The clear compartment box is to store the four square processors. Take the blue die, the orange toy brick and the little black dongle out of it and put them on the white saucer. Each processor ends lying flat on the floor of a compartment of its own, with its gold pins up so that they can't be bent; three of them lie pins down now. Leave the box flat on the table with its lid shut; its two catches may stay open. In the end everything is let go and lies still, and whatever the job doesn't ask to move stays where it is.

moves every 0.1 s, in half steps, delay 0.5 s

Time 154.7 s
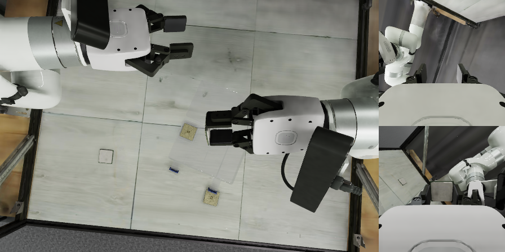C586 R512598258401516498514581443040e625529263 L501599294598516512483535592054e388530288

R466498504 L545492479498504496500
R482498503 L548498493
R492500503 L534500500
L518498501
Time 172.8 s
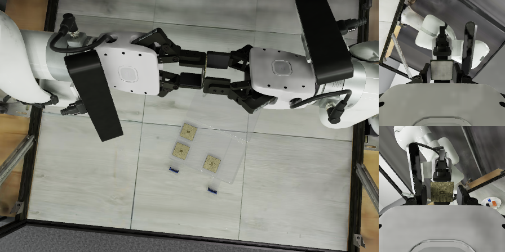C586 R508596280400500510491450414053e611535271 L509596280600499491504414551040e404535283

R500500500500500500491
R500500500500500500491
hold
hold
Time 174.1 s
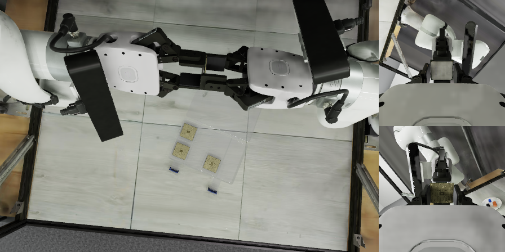C586 R507596280400500510491450414040e610535272 L509596280600499491504414551045e404535283

R502500500 L496500500
R504500500 L492500501
R510506495500500498490 L479498510500498500500
R514512493500498494490 L465498519500496500500
R503540482499496482490 L460494553500488500500
R490562477500496472490 L460492585500482502500
R475588460499492460490 L464488619500474500500
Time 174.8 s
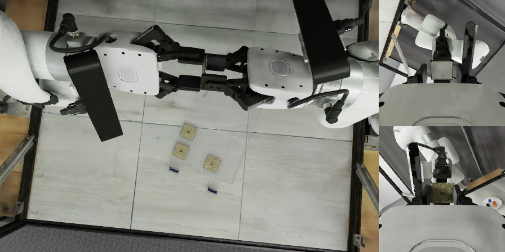C586 R507596280400500510491450414040e610535271 L508596280600499491504414551052e404535283

R465604454498490450490 L470486639500468500500
R467610452500488446490 L472486646500466500500
R473610454500490444490 L472482644500466500500
R485606455502490442490 L472484644500466500500
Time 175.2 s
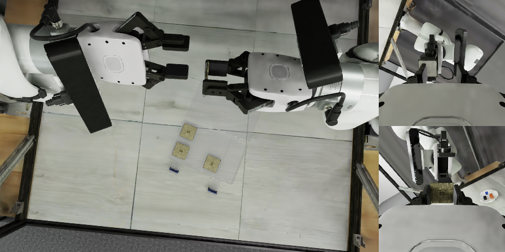C586 R508603278401511508487451414040e612534271 L502595288600500497501414551052e400533286

R493598454502490442490 L472480642500466498500
R501582462502492444490 L477484622500472500500
R508572465502492446490 L481486602500478500500
R512558473504492448490 L488490563500486498500
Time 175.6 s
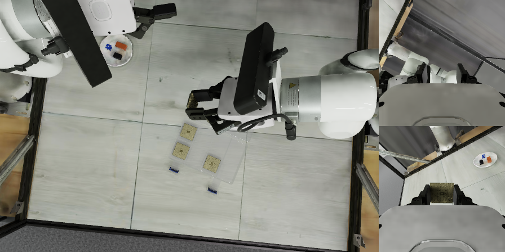C586 R502628270413549502475458413040e613533269 L496592316598500519490414550052e395531292

R517552483506494447490 L494494532502494498500
R519542489506494447490 L499500510
R523536486506494447490 L498500504
R513528487505496464490
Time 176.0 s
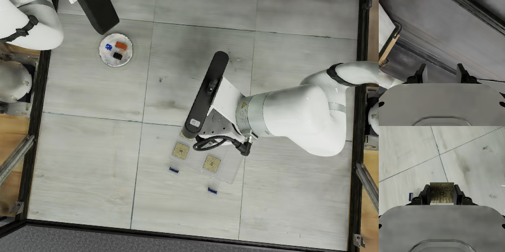C586 R504650261444583498465474410040e611534265 L491590344592501540480414547052e392530296

R503526490502496478490
R504526496501498488490
R500522498
R500514500
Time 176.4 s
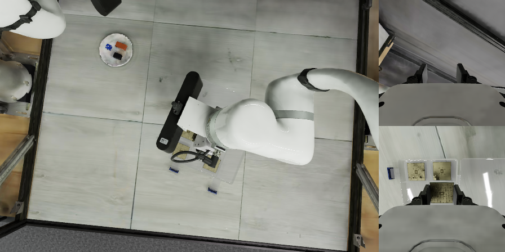C586 R511663256484599499462493408040e606538258 L489589350590499544477414545052e393531297

R502508500
hold
hold
hold
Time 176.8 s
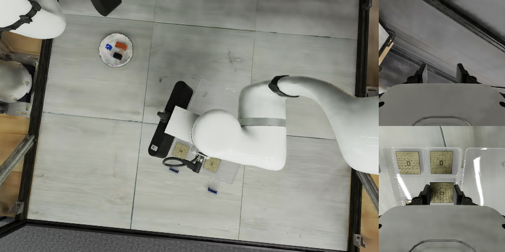C586 R513668254499600501464500407040e600543255 L489589350590499544477414545052e393531297

hold
R500500500500500498514
R500500500500500498508
R498500500500500500505
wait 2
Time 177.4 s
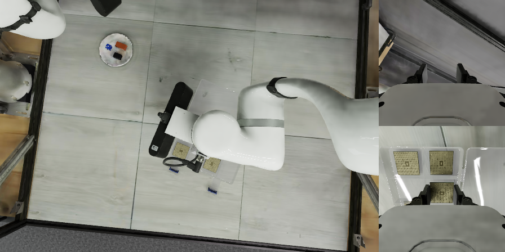C586 R513669254499600501464500407040e599543255 L489589350590499544477414545052e393531297

hold
R500494500
R500490500
R505476512
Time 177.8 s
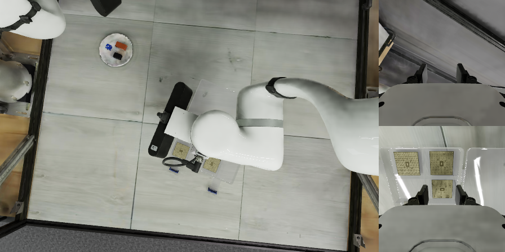C586 R513669254500600501464500407048e599543255 L489589350590499544477414545052e393531297

R512468525498500500500
R530470560494500502468
R548480589492500503468
R568494613490502503478
R573502621488502503494
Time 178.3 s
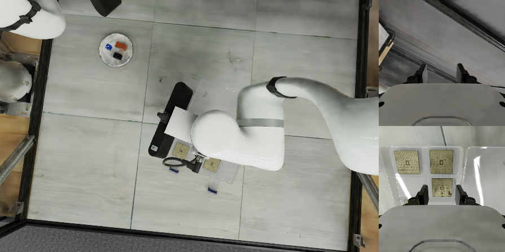C586 R513668255500600501464501407048e600542256 L489589350590499544477414545052e393531297

R570506607490506503500
R554504588492506503500
R536504554
R518502531
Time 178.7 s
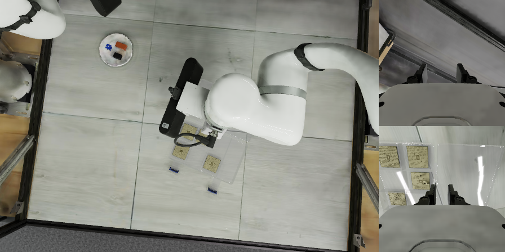C586 R520663268498600496466496406019e606537262 L489589350590499544477414545052e393531297

R507500508
R502498504
hold
hold
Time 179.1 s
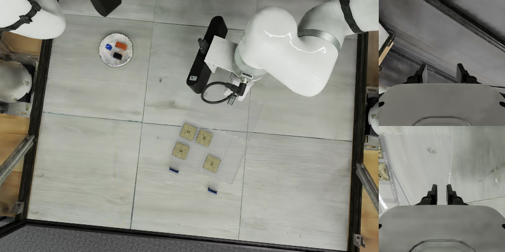C586 R532664288496599489465489407016e612534269 L489589350590499544477414545052e393531297

hold
R500504500
R500508500
R500522498
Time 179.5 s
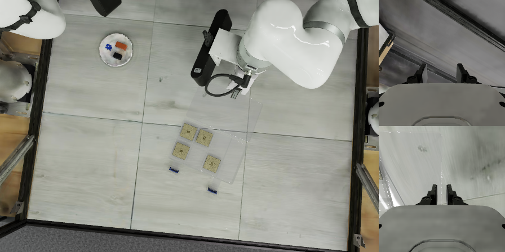C586 R534664290496599489464489407016e613534270 L489589350590499544477414545052e393531297

R500534496
R502540494
R502538494
R502528496
R500520496
R498512498
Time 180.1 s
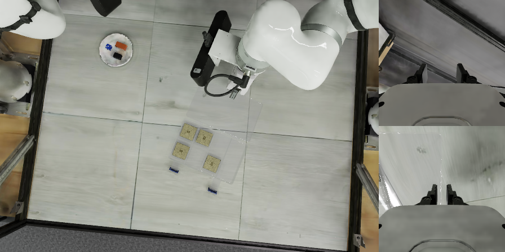C586 R533667290496599489464488407016e611534270 L489589350590499544477414545052e393531297

R500506498
R500502500500502502495
R500502500500502502495
R502502498500500500492
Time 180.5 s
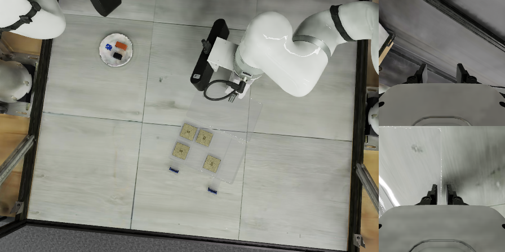C586 R533673289496599489464489407016e606537270 L489589350590499544477414545052e393531297

R502500498500500500494
R502500500500500500495
R500500500500500500495
hold
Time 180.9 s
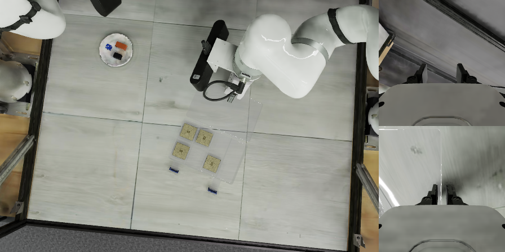C586 R533674289495599489463488408014e605537270 L489589350590499544477414545052e393531297

hold
hold
hold
R500496500504500498505
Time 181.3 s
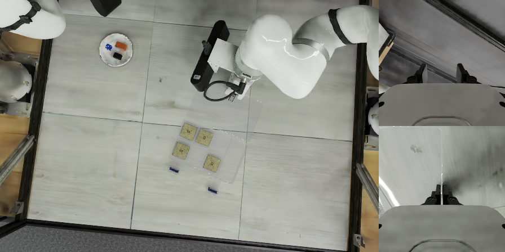C586 R533674289495599489463488408003e605537270 L489589350590499544477414545052e393531297

R500490500508500495500
R500470500523498490500
R498454500539498485500
R491442493547498485500
R487436491551498482500
R483436483551498482500
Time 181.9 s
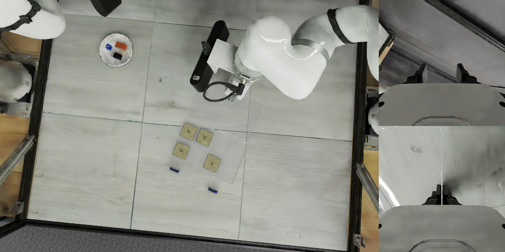C586 R533674289497600491463491408002e606537269 L489589350590499544477414545052e393531297

R478438477551498482500
R476442468551496482500
R473446462551496482500
R471454456553496480500
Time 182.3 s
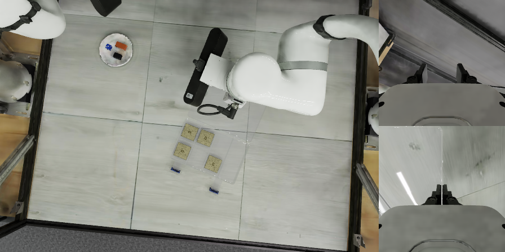C586 R534665289510597521464523410002e609536261 L489589350590499544477414545052e393531297

R468460450553496480500
R470470448547496485500
R473476452541496487500
R480486469527498490500
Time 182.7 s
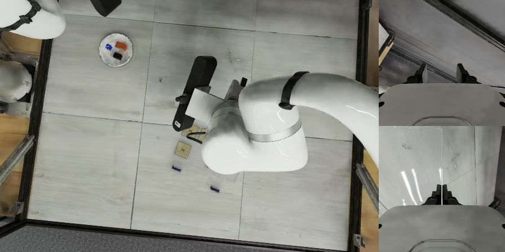C586 R533652285524579556471561426002e606541249 L489589350590499544477414545052e393531297

R485496481514498495500e488540471
R491496493
R496498498
hold
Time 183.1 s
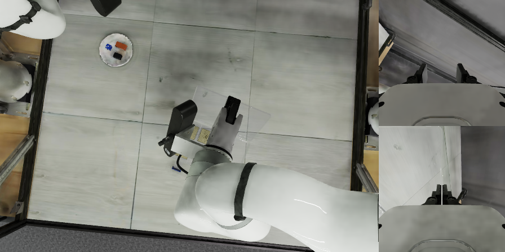C586 R529644276533549581482587454002e598554234 L489589350590499544477414545052e393531297

hold
hold
R500500500500500500540
R500500500500500500540
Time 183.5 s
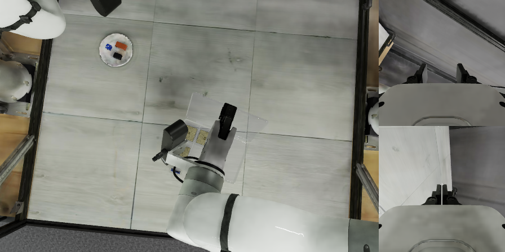C586 R527642273533540585486592462002e595562229 L489589350590499544477414545052e393531297

R500500500500500500536
R500500500500500500517
R500500500500500500506
hold
hold
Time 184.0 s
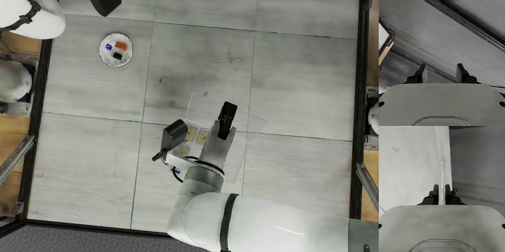C586 R527642273533540585486592462021e595562229 L489589350590499544477414545052e393531297

hold
hold
R500502500490500505500
R500504500482500507500
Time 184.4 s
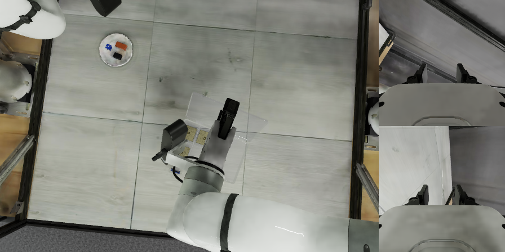C586 R527642273533540585486592462047e595561229 L489589350590499544477414545052e393531297

R502504502461500515500
R502512502443500520500
R506504506435502523500
R508510505433502523500
R510510503433502523500
R512510505435500523500
R510510501439500522500
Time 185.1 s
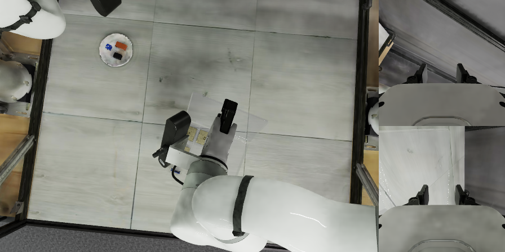C586 R525645272528561575479580443047e599553235 L489589350590499544477414545052e393531297

R510510499441502522500
R503504484463502513500
R498498472484502505500
R482484441494496502500
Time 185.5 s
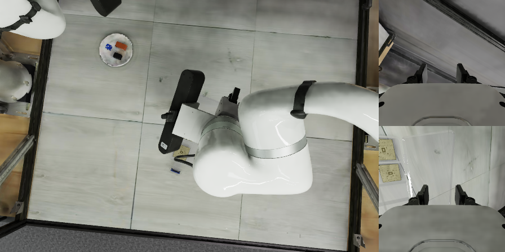C586 R525647272513593535469538413047e610537252 L489589350590499544477414545052e393531297

R475474434
R466478416
R466490410
R468512410
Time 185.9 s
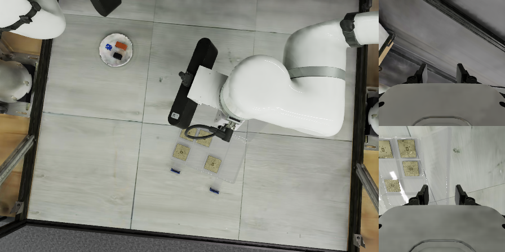C586 R525648270501600502465502406047e617532262 L489589350590499544477414545052e393531297

R468530412
R472552422
R475564430
R482572447
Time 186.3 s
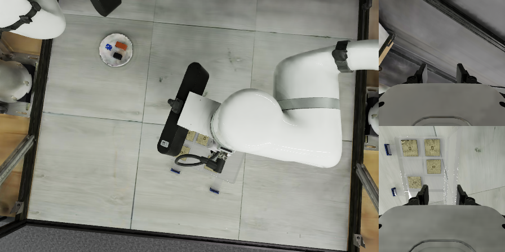C586 R520645255500600500466501406047e615533258 L489589350590499544477414545052e393531297

R487576457
R494560474
R499544488
R498530494
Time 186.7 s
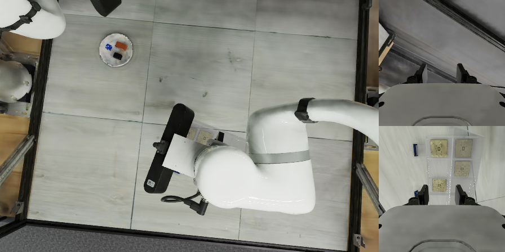C586 R513652238500600500466500406047e608538251 L489589350590499544477414545052e393531297

R500528496
R500520496
R500512498
R500504500
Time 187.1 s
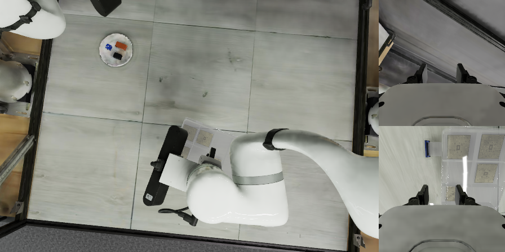C586 R511665230500600501467501406047e601545245 L489589350590499544477414545052e393531297

hold
hold
hold
R500498500
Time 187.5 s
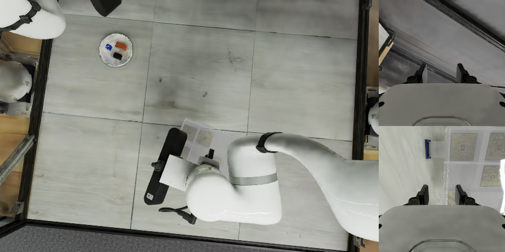C586 R511669230500600501467501406047e599547244 L489589350590499544477414545052e393531297

R500494500
R500478506
R499462514
R499450544500500502513
R503446570500500502513
R507448602500502500509
R508452618
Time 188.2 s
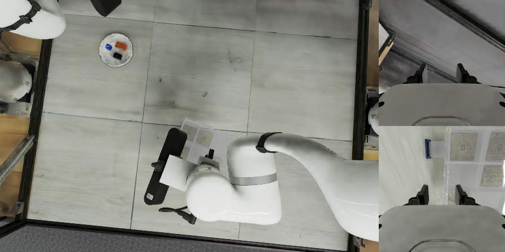C586 R511669230501600501467501406047e599547245 L489589350590499544477414545052e393531297

R509456628
R509456626
R507464604
R506470584500504502500
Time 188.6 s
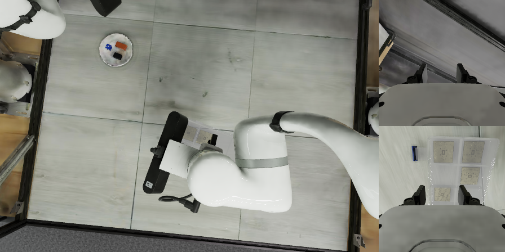C586 R512659240500600501468501405058e603542250 L489589350590499544477414545052e393531297

R505482548
R502490526
R501498508
hold
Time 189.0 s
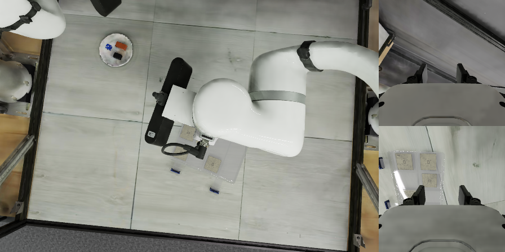C586 R514651265501600501468501405059e608537258 L489589350590499544477414545052e393531297

hold
hold
hold
hold
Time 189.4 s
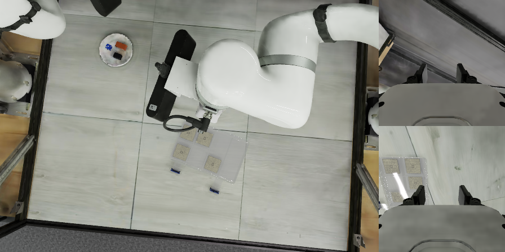C586 R515648274500600501467501406059e609536261 L489589350590499544477414545052e393531297

hold
hold
hold
hold
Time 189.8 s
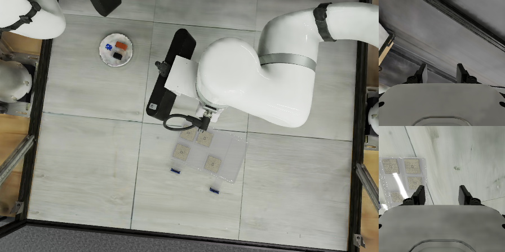C586 R515648275500600501467501406059e609536261 L489589350590499544477414545052e393531297

hold
hold
hold
hold
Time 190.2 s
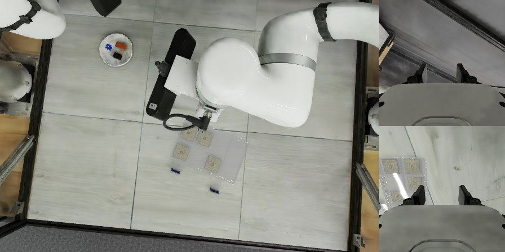C586 R514648275500600501467501406059e609536261 L489589350590499544477414545052e393531297

done
